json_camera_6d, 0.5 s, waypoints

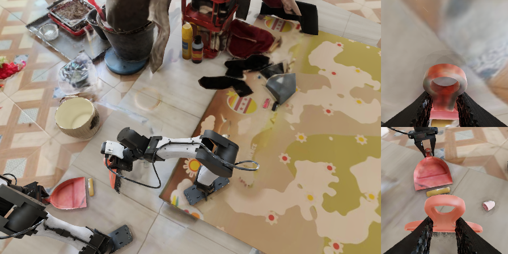R -315 147 917, -82 40 41, -9 -79 60, 28. L -605 307 970, 24 44 86, -31 -81 50, 31. Camera 1027, 0 -48 -88
{"right": {"position": [-0.315, 0.147, 0.917], "rotation": [-0.565, -0.456, -0.687, -0.089, -0.794, 0.601], "gripper": 0.028}, "left": {"position": [-0.605, 0.307, 0.970], "rotation": [-0.920, 0.388, 0.054, -0.311, -0.807, 0.501], "gripper": 0.031}}

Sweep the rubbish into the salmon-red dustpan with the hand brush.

{"right": {"position": [-0.365, 0.171, 0.914], "rotation": [-0.300, -0.380, -0.875, -0.301, -0.833, 0.465], "gripper": 0.000}, "left": {"position": [-0.610, 0.300, 0.972], "rotation": [-0.935, 0.354, 0.020, -0.305, -0.833, 0.462], "gripper": 0.000}}
